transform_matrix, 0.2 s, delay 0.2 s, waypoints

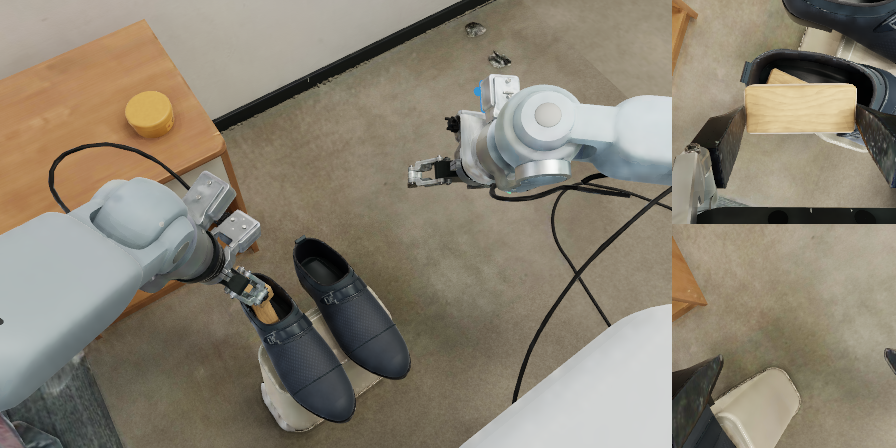R 411 -311 423, 36 -1 -93, -48 -86 -18, 101. L 442 27 414, 0 -27 -96, -93 -34 9, 68. Camera 121 86 1202, 37 -26 -89, -56 -83 0
right matrix: 0.801 -0.477 0.361 0.411 -0.509 -0.861 -0.006 -0.311 0.314 -0.179 -0.932 0.423; gripper: 0.101
left matrix: 0.356 -0.935 0.003 0.442 -0.900 -0.344 -0.268 0.027 0.251 0.092 -0.963 0.414; gripper: 0.068

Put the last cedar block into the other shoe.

right matrix: 0.800 -0.480 0.361 0.411 -0.512 -0.859 -0.007 -0.311 0.314 -0.179 -0.932 0.424
left matrix: 0.229 -0.973 -0.036 0.434 -0.939 -0.212 -0.270 -0.023 0.255 0.096 -0.962 0.413; gripper: 0.055
